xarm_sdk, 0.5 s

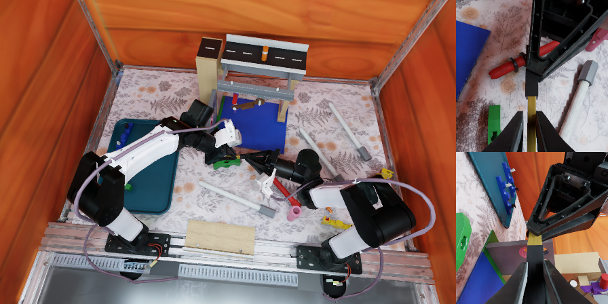R 268 -28 152, 30 95 -9, 16 4 99, 14. L 267 24 154, 0 -75 -66, -98 -15 16, 12. Camera -135 19 940, 47 2 -88, 8 -100 2
right.set_servo_cartesian([268.2, -28.2, 151.5, 95.1, -7.9, 161.5])
right.set_gripper_position(129)
left.set_servo_cartesian([267.5, 23.6, 154.3, 166.3, -47.2, -71.4])
left.set_gripper_position(113)

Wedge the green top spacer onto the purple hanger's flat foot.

right.set_servo_cartesian([267.0, -29.1, 142.8, 95.8, -8.6, 162.6])
right.set_gripper_position(352)
left.set_servo_cartesian([266.1, 23.5, 153.9, 166.4, -47.2, -71.4])
left.set_gripper_position(0)
